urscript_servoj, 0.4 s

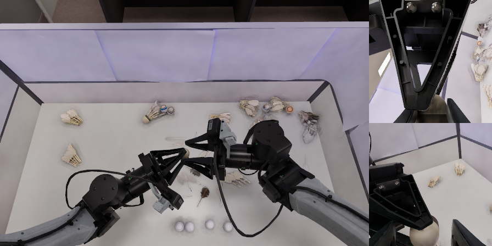R joints 31 97 56 26 -49 3, 320 -24 221, 14 98 -17, 95 -18 -24, 50. L joints -45 103 42 66 15 71, 314 -7 210, 50 -86 8, -23 -22 -95, 25. Camera 142 -10 763, 43 -1 -90, -1 -100 0
servoj([0.5475, 1.6904, 0.9784, 0.4512, -0.8619, 0.0490]) # right
rq_move(124) # right
servoj([-0.7914, 1.8022, 0.7391, 1.1508, 0.2560, 1.2306]) # left
rq_move(190) # left

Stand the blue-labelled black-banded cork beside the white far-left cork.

servoj([0.5475, 1.6903, 0.9784, 0.4495, -0.8620, 0.0490]) # right
servoj([-0.7925, 1.8032, 0.7372, 1.1711, 0.2517, 1.2302]) # left
rq_move(205) # left
